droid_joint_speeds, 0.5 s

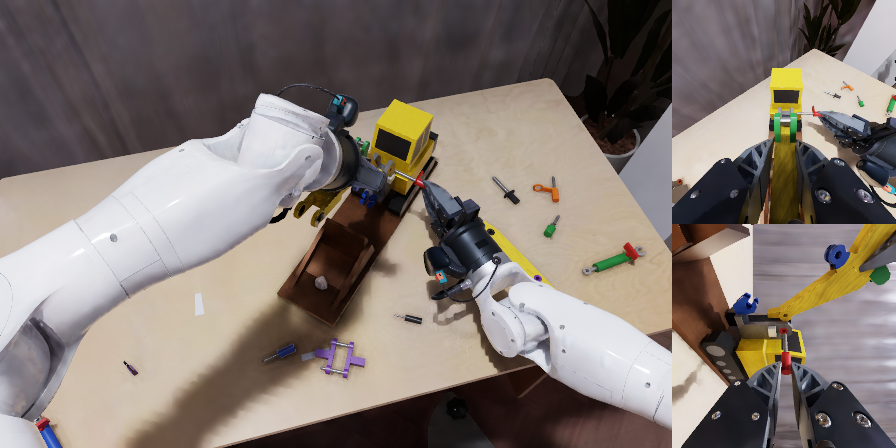R joints -77 -43 42 -86 -38 13 -27, 544 -206 125, 96 27 1, 0 -2 100, 11. L joints 6 -65 -1 -87 -104 44 25, 544 -72 222, 46 -46 -77, -69 -73 2, 20. Camera 84 62 819, 52 -12 -84, -23 -97 0

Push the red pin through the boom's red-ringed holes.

[0.00, 0.00, 0.00, 0.00, 0.00, 0.00, 0.00, 1.00, -0.09, -0.07, 0.13, 0.10, -0.04, -0.07, -0.07, 1.00]
